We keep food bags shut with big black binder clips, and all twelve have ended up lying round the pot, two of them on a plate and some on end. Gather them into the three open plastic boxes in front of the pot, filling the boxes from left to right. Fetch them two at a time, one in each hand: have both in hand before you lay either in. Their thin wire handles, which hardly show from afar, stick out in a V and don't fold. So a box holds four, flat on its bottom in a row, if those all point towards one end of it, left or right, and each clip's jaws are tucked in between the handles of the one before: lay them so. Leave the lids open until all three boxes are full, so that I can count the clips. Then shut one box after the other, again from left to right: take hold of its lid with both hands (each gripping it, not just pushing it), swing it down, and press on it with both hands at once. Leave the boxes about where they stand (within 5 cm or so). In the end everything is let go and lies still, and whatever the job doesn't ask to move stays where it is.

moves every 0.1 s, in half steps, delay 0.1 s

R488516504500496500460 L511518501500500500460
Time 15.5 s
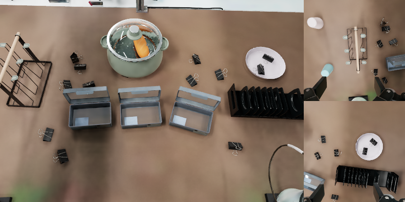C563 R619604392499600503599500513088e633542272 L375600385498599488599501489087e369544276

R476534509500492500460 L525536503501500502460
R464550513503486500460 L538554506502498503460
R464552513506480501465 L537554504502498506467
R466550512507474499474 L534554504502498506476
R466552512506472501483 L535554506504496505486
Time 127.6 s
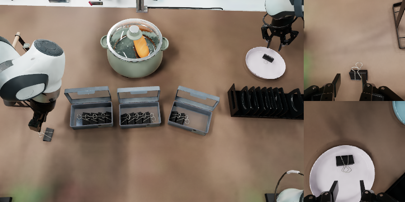C563 R647690414523596482577471443043e634572318 L407692321463590475509530595041e383544273

R512550506502496499500 L482550499
R509542505 L490542500
R507534502 L494530499503498500460
R506530501 L494528499503498500460
R502526503500498500460 L497516500500500500461
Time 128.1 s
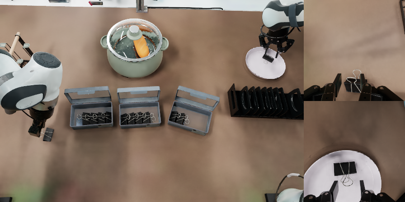C563 R649701415523596483578471445043e634576321 L403702320463590475508530595029e386547278

R504522502500498500460 L500506503500500500471
R502512503500500500460 L501500502500500500478
R502504503500500500470 L501500502500500500478
R501500504500500500478 L500500500500500500478
R501500502499500498479 L500500500
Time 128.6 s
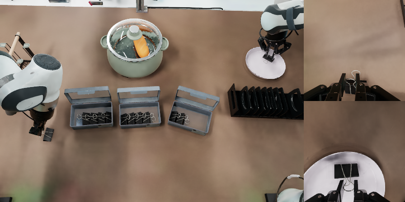C563 R650704415523596483579471445021e634578322 L403703321463590475508530595021e386547279

R501500502499500498480 L500486500
R500500503500500500480 L500470500
R500486503 L500444500
R501472502 L500432497
R499474498 L500454497
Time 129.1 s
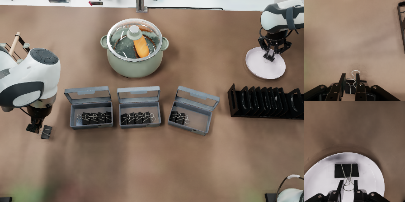C563 R650702415523596483579471445021e634577322 L403695321463590475508530595021e383545274

R498458497 L500462497
R498442497 L499460498
R499442496 L500464500
R498468494 L499486498
R498494497 L499508496
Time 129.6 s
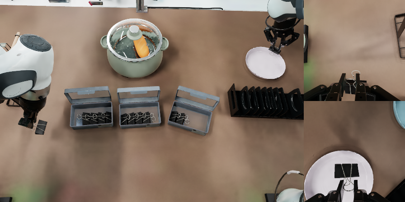C563 R650690415523596483578471445021e634572318 L403685321463590475508530595021e377542266

R500490500 L502506499
R500482500
R499484498
R499486498
R499490498
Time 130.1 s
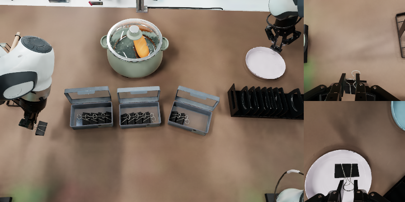C563 R650687415523596483578471445021e634571317 L403686321463590475508530595021e378542267

R499494498
hold
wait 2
R484498480500496500490 L524500501499504498490
R470494462500494500490 L547498504499508496490
R459488448500488500490 L567498504495516491490
